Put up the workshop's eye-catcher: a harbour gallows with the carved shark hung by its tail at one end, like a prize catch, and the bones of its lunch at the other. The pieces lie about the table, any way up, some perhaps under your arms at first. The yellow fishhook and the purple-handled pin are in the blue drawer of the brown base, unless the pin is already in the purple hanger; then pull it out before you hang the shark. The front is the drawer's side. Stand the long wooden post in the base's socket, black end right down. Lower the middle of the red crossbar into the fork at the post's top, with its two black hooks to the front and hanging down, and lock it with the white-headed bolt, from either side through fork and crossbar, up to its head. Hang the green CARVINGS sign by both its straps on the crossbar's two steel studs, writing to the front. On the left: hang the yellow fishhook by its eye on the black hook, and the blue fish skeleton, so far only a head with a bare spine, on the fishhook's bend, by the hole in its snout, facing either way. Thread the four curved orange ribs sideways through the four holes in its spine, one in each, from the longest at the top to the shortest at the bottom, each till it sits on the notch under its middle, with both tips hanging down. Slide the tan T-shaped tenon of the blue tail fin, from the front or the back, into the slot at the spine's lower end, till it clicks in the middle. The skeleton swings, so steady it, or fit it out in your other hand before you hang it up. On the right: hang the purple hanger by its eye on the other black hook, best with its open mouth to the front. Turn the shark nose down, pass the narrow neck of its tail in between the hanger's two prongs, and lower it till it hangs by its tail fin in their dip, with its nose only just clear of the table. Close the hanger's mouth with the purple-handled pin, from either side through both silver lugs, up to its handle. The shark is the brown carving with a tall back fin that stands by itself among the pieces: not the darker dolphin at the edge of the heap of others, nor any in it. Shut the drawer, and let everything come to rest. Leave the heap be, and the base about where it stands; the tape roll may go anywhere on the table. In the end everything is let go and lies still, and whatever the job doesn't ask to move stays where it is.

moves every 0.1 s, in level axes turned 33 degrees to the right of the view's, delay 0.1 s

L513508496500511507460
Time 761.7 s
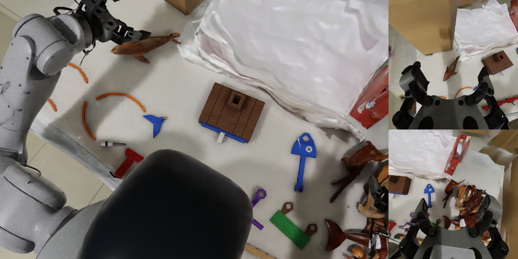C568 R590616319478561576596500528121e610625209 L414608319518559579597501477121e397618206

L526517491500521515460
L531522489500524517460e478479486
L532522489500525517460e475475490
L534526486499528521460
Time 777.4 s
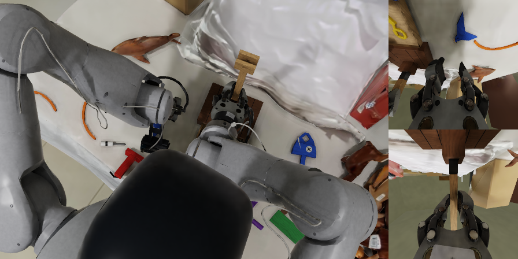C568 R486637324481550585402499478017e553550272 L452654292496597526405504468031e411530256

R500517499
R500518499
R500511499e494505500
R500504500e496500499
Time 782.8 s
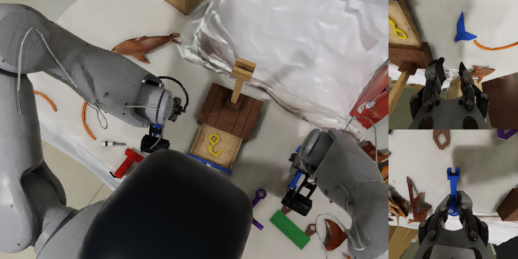C568 R548667308501600501400501500012e579543269 L452654292496597526405504468031e411530256

R492502487499538501490
R492504487499537501490
R494510491500525501490
R496516493499512501490
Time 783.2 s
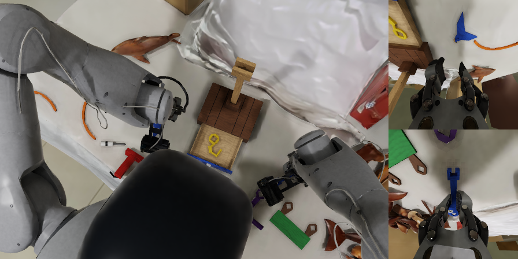C568 R546668304500600501414500552012e585546269 L452654292496597526405504468031e411530256

R498515496499505501490
R499511499
R499505500
Re495498501
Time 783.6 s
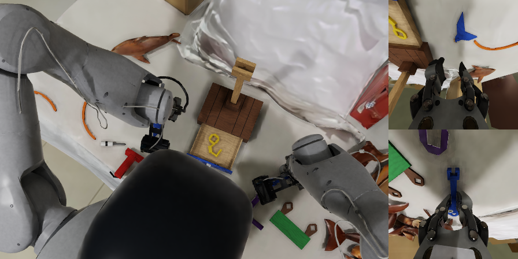C568 R545673302499600500419500558012e585550270 L452654292496597525405504468031e411530256

Re495497501
R500499502
R500499502
hold
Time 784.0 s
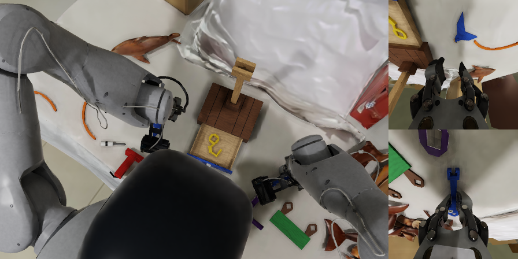C568 R545674302499600500419500558012e584550271 L452654292496597525405504468031e411530256

hold
hold
R500499501501500500516
R500499501500500500516
R500500499500500500512
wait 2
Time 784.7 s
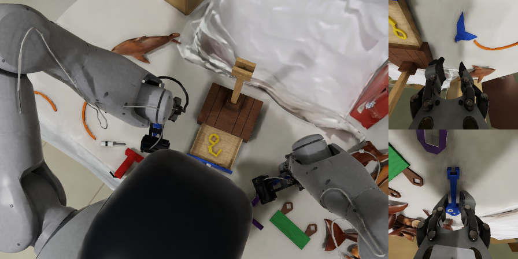C568 R545674303499600500419499558025e584549270 L452654292496597525405504468031e411530256

hold
hold
R500489500
R500477500
R488470488499495500517
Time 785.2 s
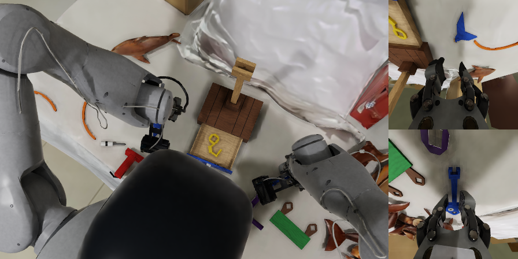C568 R545671302500600500419500558025e584547270 L452654292496597525405504468031e411530256

R476469475498490501517
R466477463497485502510
R463485457497483502500e477480497
R461490449496481501500e471483498
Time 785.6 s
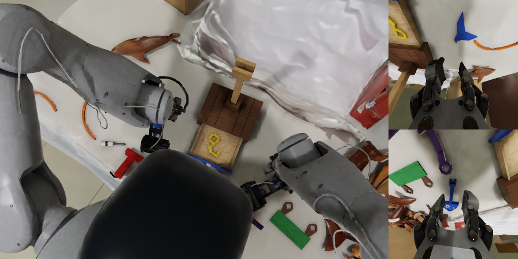C568 R535661292498600497411499545041e582539267 L452654292496597525405504468031e411530256

R461492446496479500500
R462495445496479501500
R465497445496480501500
R471499451496483501500
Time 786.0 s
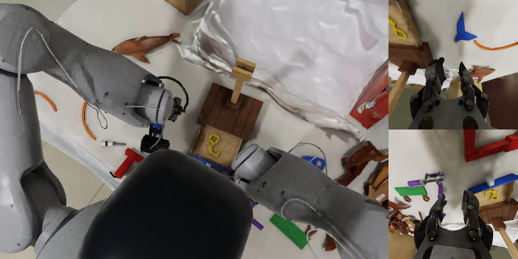C568 R520658270498600491402500519041e571535267 L452654292496597525405504468031e411530256

R476501456497486501500
R482502464498489500500e474499499
R485502468497490500500e475498498
R492501483499494500500
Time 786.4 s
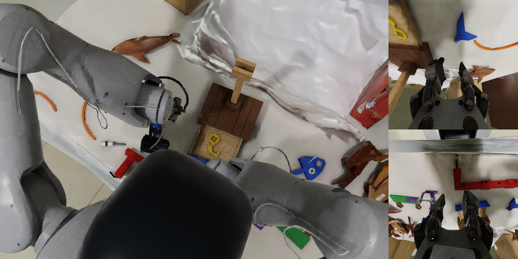C568 R511658254499599487400499501041e562535267 L452654292496597525405504468031e411530256

R497500494
hold
hold
hold
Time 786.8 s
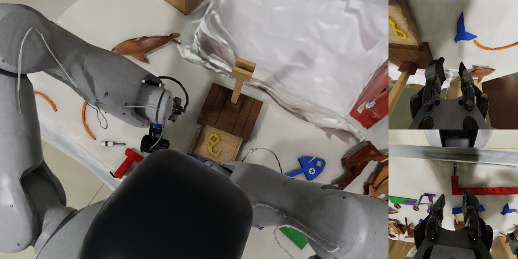C568 R509659251500599486400499498041e559535267 L452654292496597525405504468031e411530256

R499511499
R498521498
R499525497
R499524497
R500518498
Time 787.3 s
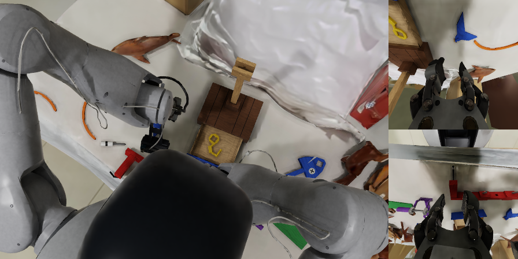C568 R508666251499599487400499498041e556540269 L452654292496597525405504468031e411530256

R500512498
R500506499500500499460
R500502500500500500460
R500501500500500500472e503503502
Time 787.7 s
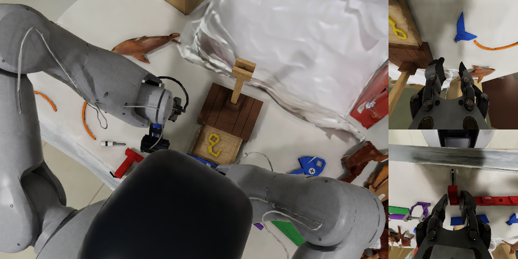C568 R508670250500599486400500497024e554543270 L452654292496597525405504468031e411530256

R501501500500500500482
R500501499500500500482
R500500500500500500483
hold
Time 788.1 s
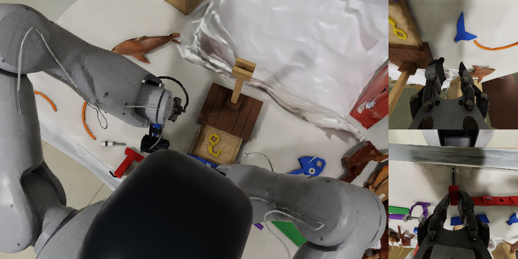C568 R508670250500599487400499497019e555544270 L452654292496597525405504468031e411530255

hold
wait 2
R501488499 L503482497497499489512
R501476499 L505465494495499478512
R511466510499501504490 L504447496495497470508
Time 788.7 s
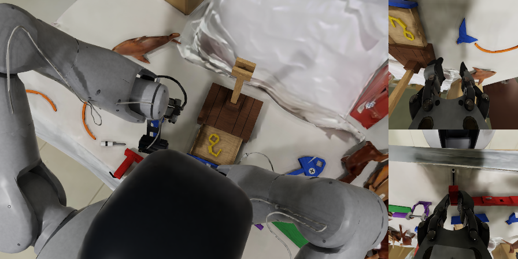C568 R509667250500599486400500497019e557542270 L454650290507597521406513468039e406529250

R522463518498502507490 L506440493493496466500
R529459534497506513490 L507435496494495463500
R530455544495509520490 L506433497494495462500e453540437
R532454551494511522490 L504441498494496467500e465545452
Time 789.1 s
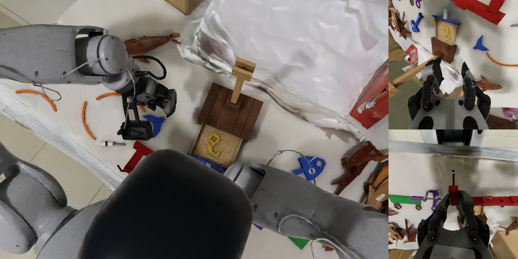C568 R517652257486597480401485500019e578532264 L458626285553584511425553461043e385531224

R533454551494511522490 L505449499495496471500
R510458536497509516490e547505474 L504459498496497476500
R489463520499507510490e522503487 L503465498497497480500
R474471503500502506490 L501481500498498489500
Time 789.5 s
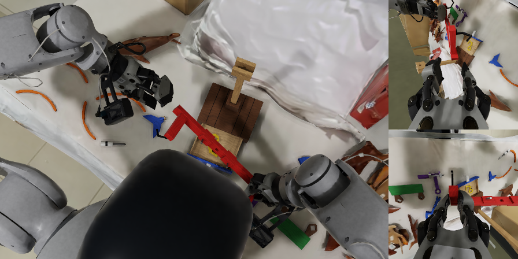C568 R525635272460588476409462513019e603531253 L460606283581558508452574453043e375546211

R474480499 L500494502500499497500
R477486496
R481489495
R490494497
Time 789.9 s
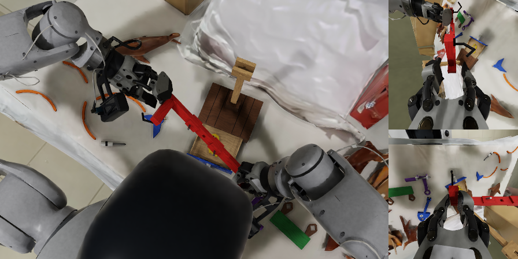C568 R515627272456587477410458515019e601529252 L460603283585553508457576451043e374550208

R497498499
hold
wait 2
L508506501
L516511502
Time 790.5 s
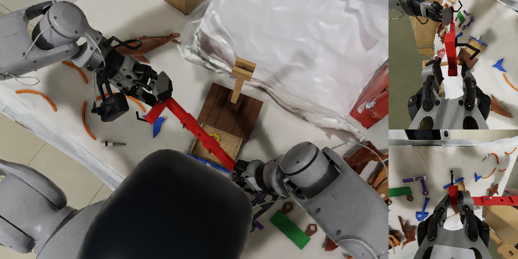C568 R513626271456587477410458514019e600529253 L460603284585553509458576452043e374550209

L520515499498501500500
L520516499
L516512498
L512508498
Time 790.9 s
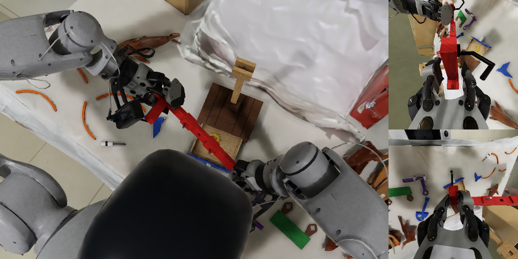C568 R513626271456587477410458514019e600528253 L467608285585553509458576451043e377544216

L506504499500501500460
L502502499500501500460
L501500499500501500470
L501500499500501500477
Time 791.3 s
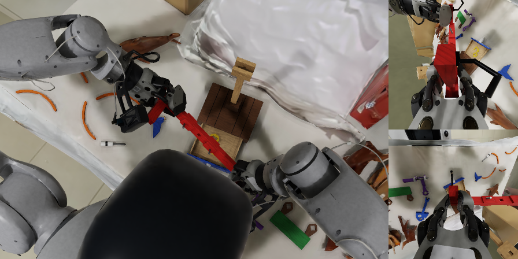C568 R513626271456587477410458514019e600528253 L469609285585553508457576451024e378542219

L501500499500500499477
L501500499500500499477
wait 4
R499500500500500500524
R499500500500500500525
R500500500500500500520
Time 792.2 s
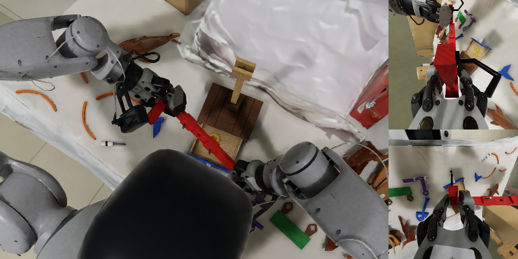C568 R513626271456587477410459514030e600528253 L469610285585552508458576451024e378542219

R500500501499500500505
hold
hold
hold
